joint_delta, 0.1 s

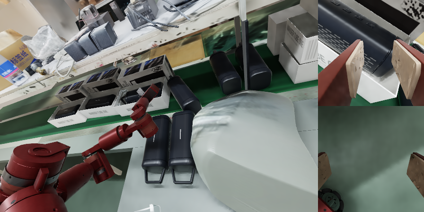R joints 119 -75 -87 -78 19 53 -9, 447 -410 -231, 36 0 -93, 1 -100 0, 74. L joints 31 51 -49 -106 19 93 -107, 622 644 164, 60 67 -44, 80 -48 37, 25. Base. Head 46 56. Camera 341 46 628, 33 68 -66, 59 -69 -42

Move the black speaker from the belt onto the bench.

L500500500500500500500501 B503510491
